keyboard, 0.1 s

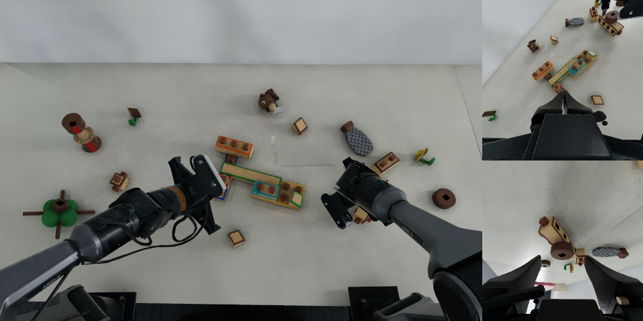R 300 757 260, 44 87 21, -43 0 91, 75. L -62 683 247, 43 77 47, 51 22 -83, 0. Camera 849, 0 91 42, 100 0 0

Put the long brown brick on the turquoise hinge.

-
